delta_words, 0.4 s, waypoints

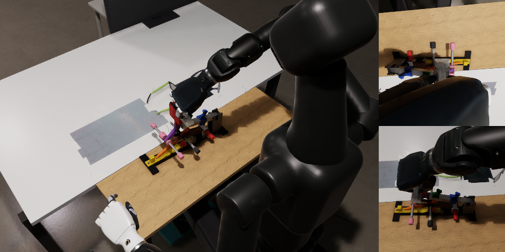R -11 816 792, -4 100 3, -82 -1 -58, 17, tips -31 88 169, -32 131 176, -33 99 117, -52 101 114, -69 103 109. L -191 892 533, -13 49 86, -73 -64 25, 30, tips -7 86 173, -7 137 185, 6 98 122, 25 101 123, 44 103 122. Camera 1054, 0 74 68, 100 0 0

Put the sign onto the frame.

R left 3 up 1 away 4 tipaway 0 close 17t500500500m500500500 L right 0 tipaway 0 open 3t500501500i500499500
